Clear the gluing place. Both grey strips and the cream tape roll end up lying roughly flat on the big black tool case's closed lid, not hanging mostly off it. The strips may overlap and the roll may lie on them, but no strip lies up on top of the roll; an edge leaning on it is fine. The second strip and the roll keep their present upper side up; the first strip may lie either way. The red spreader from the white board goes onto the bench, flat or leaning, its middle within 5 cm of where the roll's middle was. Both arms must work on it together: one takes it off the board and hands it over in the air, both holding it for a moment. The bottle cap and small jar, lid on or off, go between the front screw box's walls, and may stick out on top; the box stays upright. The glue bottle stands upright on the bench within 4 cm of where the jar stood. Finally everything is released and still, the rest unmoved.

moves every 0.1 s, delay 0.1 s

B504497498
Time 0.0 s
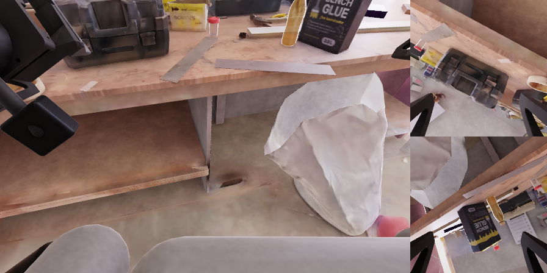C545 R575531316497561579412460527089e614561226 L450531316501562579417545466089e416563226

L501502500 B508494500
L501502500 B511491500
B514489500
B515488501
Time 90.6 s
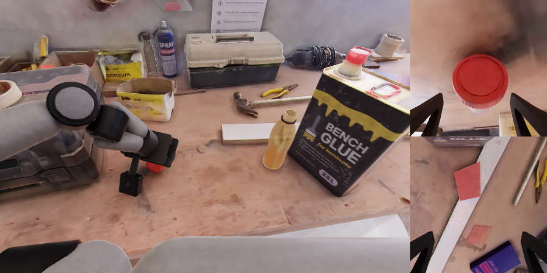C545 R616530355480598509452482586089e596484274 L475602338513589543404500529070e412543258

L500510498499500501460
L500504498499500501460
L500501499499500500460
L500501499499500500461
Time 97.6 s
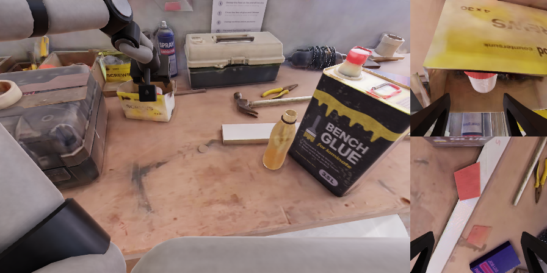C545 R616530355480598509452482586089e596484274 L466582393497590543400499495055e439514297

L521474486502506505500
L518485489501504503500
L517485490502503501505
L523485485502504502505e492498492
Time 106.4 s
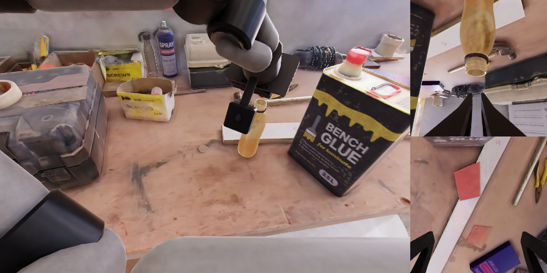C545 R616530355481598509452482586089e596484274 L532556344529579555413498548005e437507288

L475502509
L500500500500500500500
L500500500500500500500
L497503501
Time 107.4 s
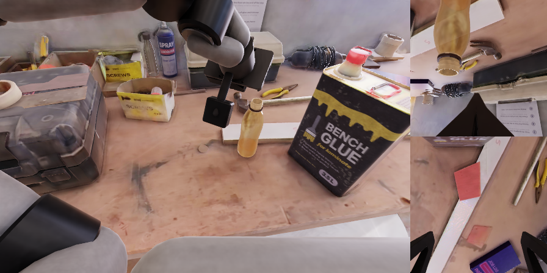C545 R616530355480598509452482586089e596484274 L524556347527578556411499545004e433510285

L513506500492498503540
L514504500493498504531
L512503500494498504518
L511503499495499503507
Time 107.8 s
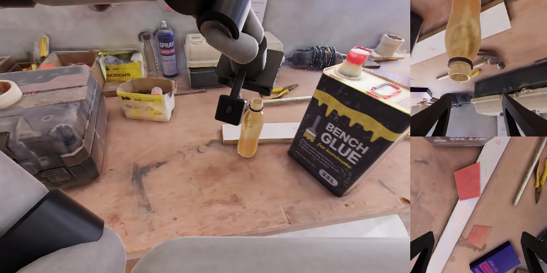C545 R616530355480598509452482586089e596484274 L529558347523584549410500543056e438506289

L508502500496498502500
L504502500497499502500
L504501500497499502500
L505501500497499501500
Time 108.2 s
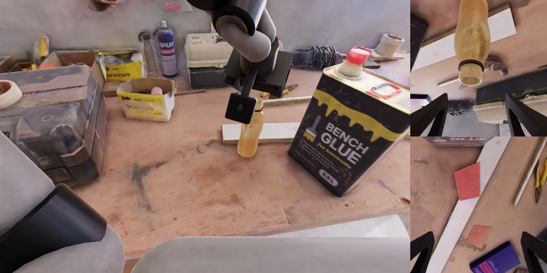C545 R616530355480598509452482586089e596484274 L532560347520587544409500542060e443503291

L507501500497499502500
L507502500496498502500
L504501500
hold
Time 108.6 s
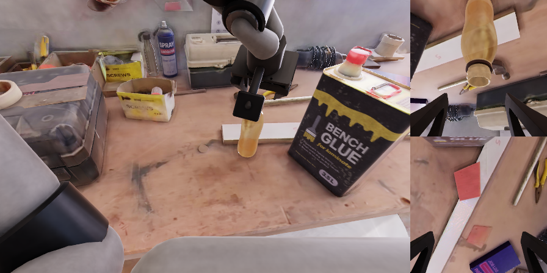C545 R616530355480598509452482586089e596484274 L534560346519590540408501540060e447502293

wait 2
L499504500
L500508499501500501500
L500513500
L500518499
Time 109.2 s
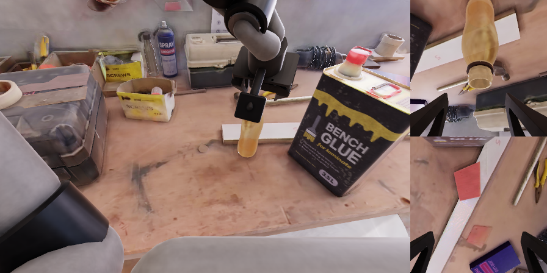C545 R616530355480598509452482586089e596484274 L534562347518590541408500539060e447502293

L500519499
L501519499
L502512500e497511505
L502506499499501499460e497508503
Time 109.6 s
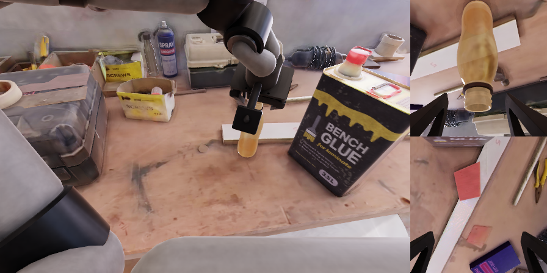C545 R616530355480598509452482586089e596484274 L534568347517590541408499539060e447504294

L500503499500500499460
L501498500501500499460
L501498501501501500470
L501499500501501500470
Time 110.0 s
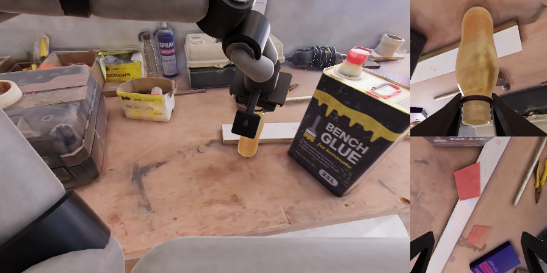C545 R616530355480598509452482586089e596484274 L534570346517590540408500539031e446506295

L501499500500500500470
L501493500
L500487500
L500482500
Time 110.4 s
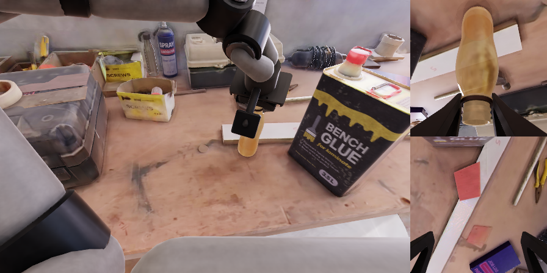C545 R616530355480598509452482586089e596484274 L534570346517590540408500540031e446506295

L501479501
L501486501
L500492501
L500497500
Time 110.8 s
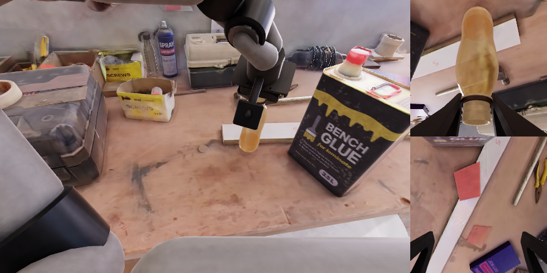C545 R616530355480598509452482586089e596484274 L534565346517590540408499540031e447504294

L500497500
L500497500
L500497500
L500497500
L500497500
L500498500
L500498500
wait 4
L491493503501500499490
L481487507502500498490
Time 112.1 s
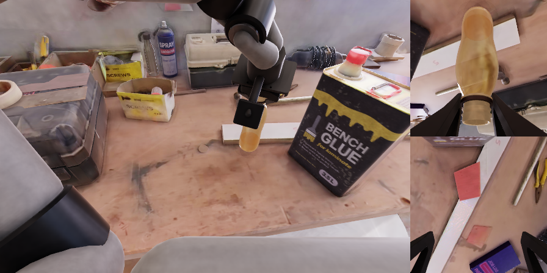C545 R616530355480598509452482586089e596484274 L534564346517590540408500540031e446504294

L471487511502499497490
L467491513
L465495512500498498490
L478498508
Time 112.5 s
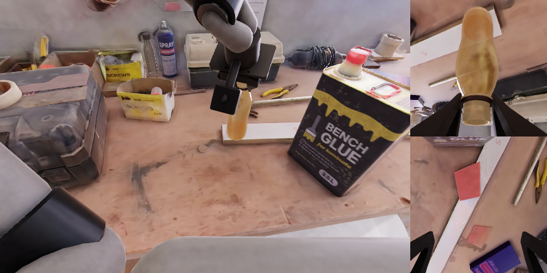C545 R616530355480598509452482586089e596484274 L523558350519588543408500539031e439506290

L478500509499498499490
L472502511497497500490
L469502513497496499490
L469504515498493499490
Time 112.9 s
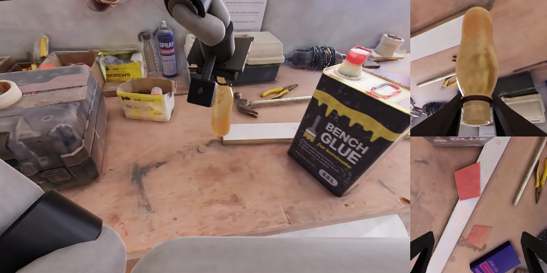C545 R616530355480598509452482586089e596484274 L513557354517589542407501536031e434508287

L469510514497492500490
L475511512497493501490
L473510511498496501490
L469511512499498501490
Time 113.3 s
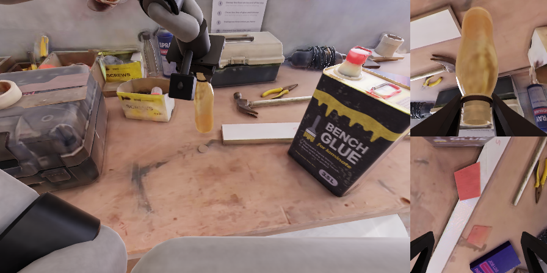C545 R616530355480598509452482586089e596484274 L502559359514590541404502527031e431511285

L465512514499497501490
L476510508
L482509506500499500490
L482510506
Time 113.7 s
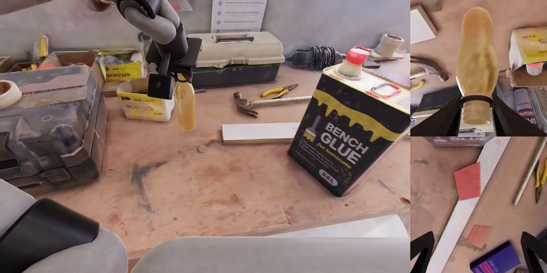C545 R616530355480598509452482586089e596484274 L491562363510590541403500524031e428515284

L482511506
L486509505
L490508503500499499490
L494510502e497498497
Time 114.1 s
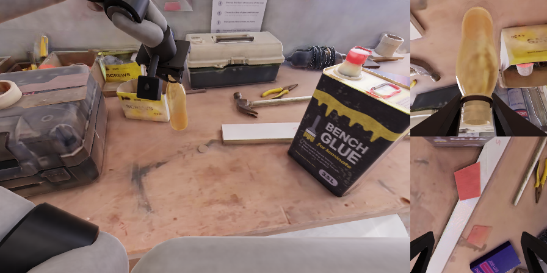C545 R616530355480598509452482586089e596484274 L485564366510590543403500524031e426517283

L496512501e498497498
L498510500
L501505501501501500490
L500508500
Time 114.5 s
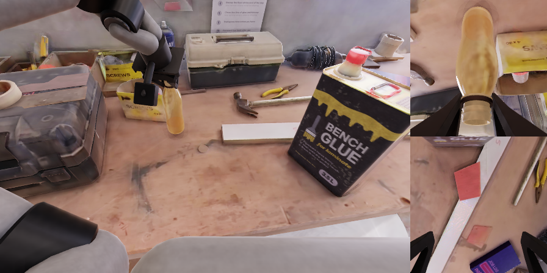C545 R616530355480598509452482586089e596484274 L482567366510590542402500522031e425518283

L500509500
L500508499500501500525
L501505499500501500525
L502503499500501499523
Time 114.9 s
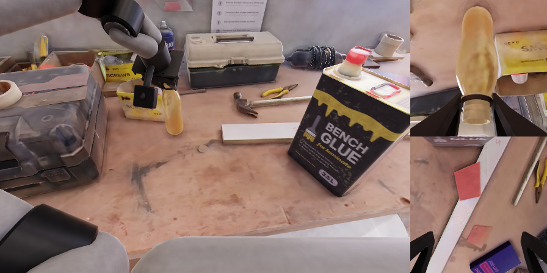C545 R616530355480598509452482586089e596484274 L481569367509590543403499523041e425519282

L502503499500500499505
L501504499e500496499
L501504498e501495500
hold
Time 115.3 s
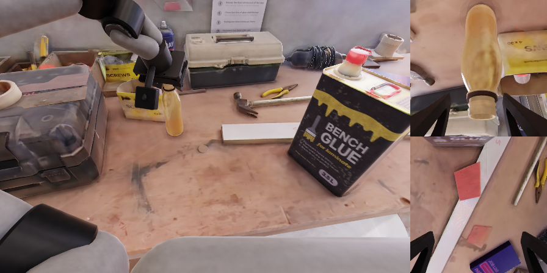C545 R616530355480598509452482586089e596484274 L482570366511590543403500523055e425519282

L500498501
hold
hold
hold
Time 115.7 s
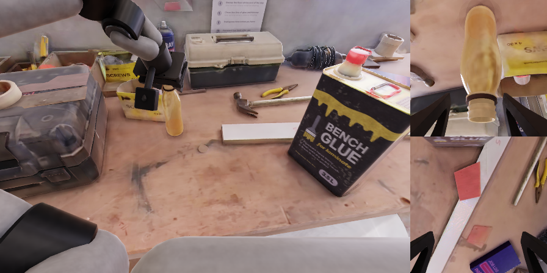C545 R616530355480598509452482586089e596484274 L482570366511589543403500523055e425518282

hold
hold
hold
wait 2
R501506501500498499500 L501486500498498498536
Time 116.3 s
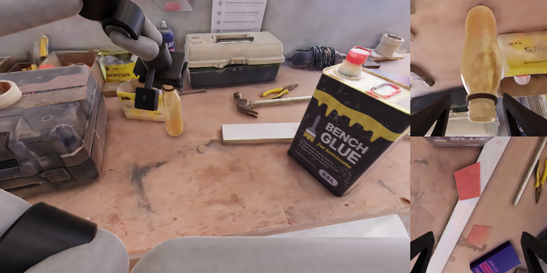C545 R616530355480598509452482586089e596484274 L482570366511589543403500523055e425517282

R502512502499496499500 L501472500497495495536
R502519502498495498500 L501465501495492491522
R502522503498494498500e512511504 L501469500493490489500
R502523503499494498500e513512503 L501477499491489488500
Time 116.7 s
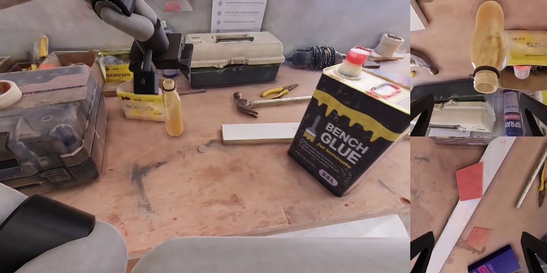C545 R616536355482598506447485583089e597486276 L483560366517590539402512515089e426514281

R503523504500495499500 L503478498491489487500
R505525503499496499500 L503478499491490487500
R502525504499495499500 L503480499491490487500
R502524504500496499500 L503482499491491487500
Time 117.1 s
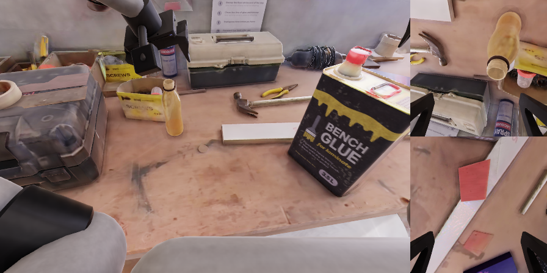C545 R617545357484599504441487579089e601490278 L484553365530591530405532498089e426510280

R502524504500496499500e512513502 L504483499491492487500
R502524503500496499500e513514501 L504483500490492486500
R502525503500497500500 L504484499490492486500
R503526502 L504485499490493487500
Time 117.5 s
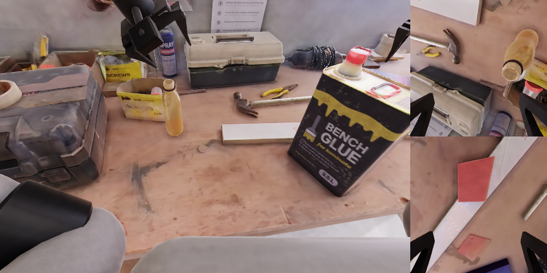C545 R618554358486599503436488576089e604495280 L486546364545587522415549481089e426509280

R501526504500498499500 L504484499489494487500
R501524504 L503483500489494486500
R500525503500498499500 L505484499489495486500
R501527502e510515502 L504484499488495487500
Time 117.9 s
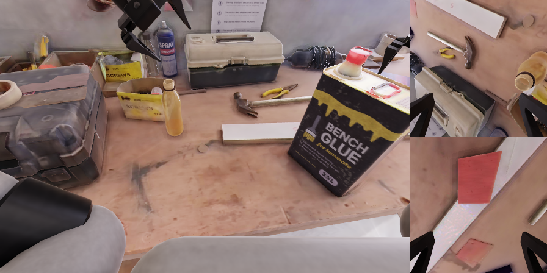C545 R619564360488599504434489574089e606499281 L488540364561578514429561466089e426508280

R500527502e510516501 L504484499488495487500
R500527502500500500500 L504482500488496487500e499503502
R501527502 L503482500488496487500
R500525503500500499500 L501485501487496486500
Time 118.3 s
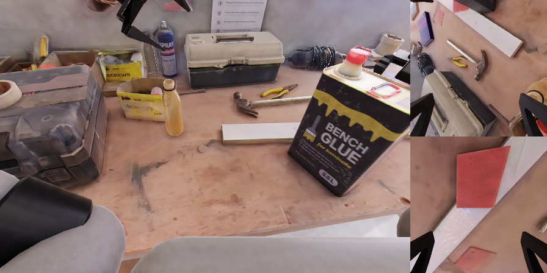C545 R620574361489599503433490574089e609504282 L490533364574566507445567451089e426508281

R500525503500501498500 L502485500486497486500
R500526503500502498500 L501486501485497486500
R499526503500503498500 L502485501486497487500
R500526503499504497500 L502484501487498487500
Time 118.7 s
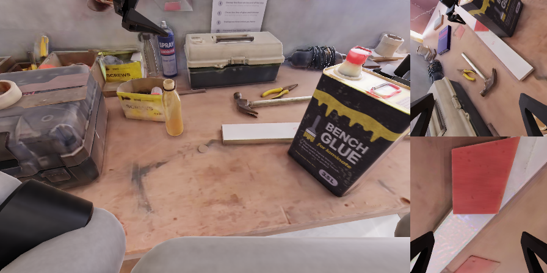C545 R620584362492600504434492575089e610508284 L491525364586550500461566436089e426510281

R500523502499504497500 L502485500487498487500
R499514502500502498500e503506500 L500493500491499492500
R498512502500502497500e503505499 L500492500492499492500
R499512502500503497500 L501490500490500491500
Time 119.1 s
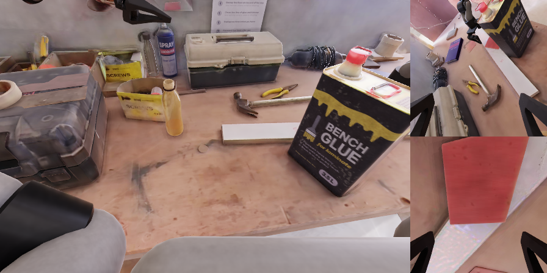C545 R620592363496600504438494578089e610510285 L492519365593537497473561426089e426510282

R501512499499503497500 L501491500491500491500
R500509499499502498500 L501493500493500493500
R499506500499502498500 L501493499494500494500
R499505500 L501493498494501495500
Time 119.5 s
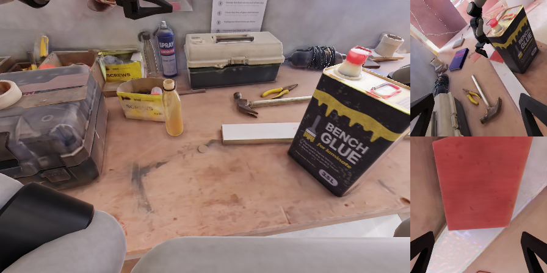C545 R621596363499600503441497581089e611511285 L492516365596526495481555419089e426511282

R499505500499501498500 L500493499495501495500
R499505500499502498500 L501493499495500494500
R498505500 L501495499495500495500
R498503499 L500497499497501497500
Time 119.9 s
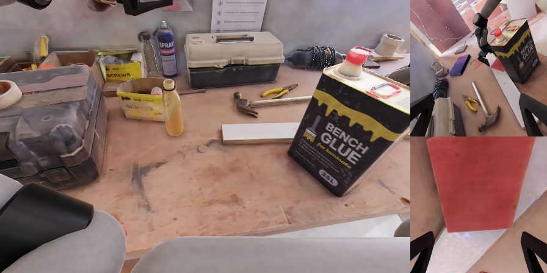C545 R621597364502600503443499582089e610511285 L492513365598519494485551415089e425511282

R498502499 L500498500
hold
Le498505500
Le498505500
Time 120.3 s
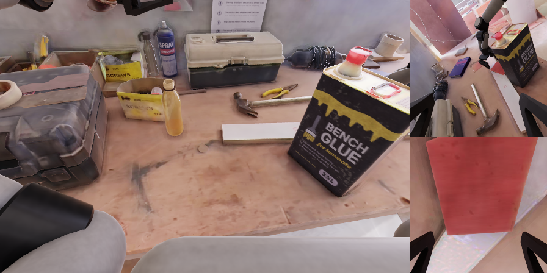C545 R621598363502600502443500582089e610511286 L492513365598517494486550414089e425512281

hold
hold
hold
hold
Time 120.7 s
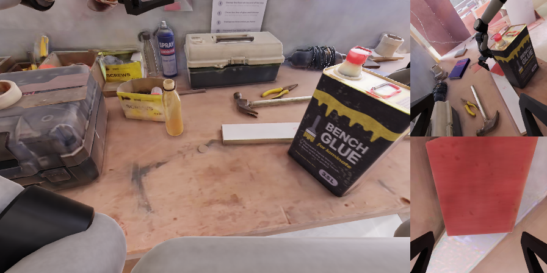C545 R621598363502600502443500582089e610511286 L492513365598517493485550414089e425512282

hold
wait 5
R499500501
R498502502
R499503501
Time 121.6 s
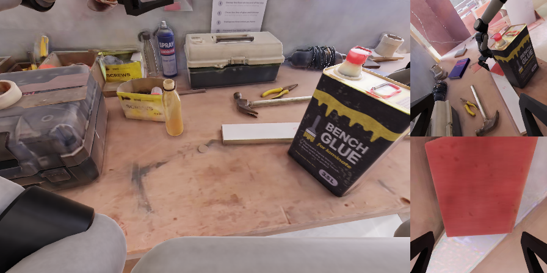C545 R620599363502600502443500582089e610511286 L492513365598517493485549414089e425513282

R500504501
R502504500
R501505500
R502504501
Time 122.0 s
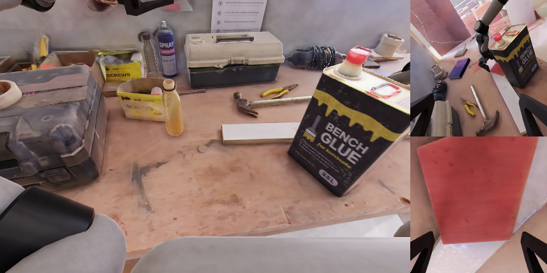C545 R620601363502600502443499582089e610512286 L492513365598517493485549414089e425513282

R502504501
R502505500
R503505500
R503503500
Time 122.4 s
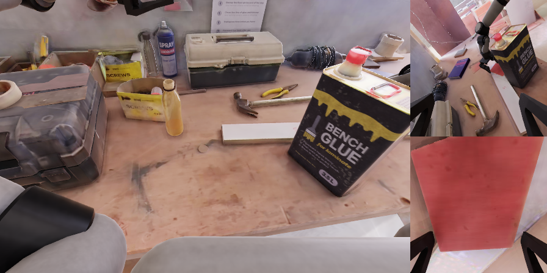C545 R619603363501600502443499582089e610513287 L492513365598517493485549414089e425513282

R500500500
R500500500500500500500
R502499501
hold
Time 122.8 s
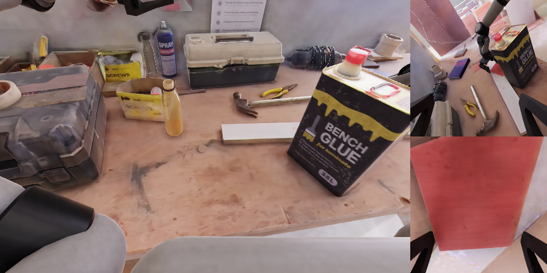C545 R617605356502600503443499582089e608515279 L491515357598517493485549414089e423515274

hold
R500500499500500500460
R500500499500500500460
R501499500500500500460
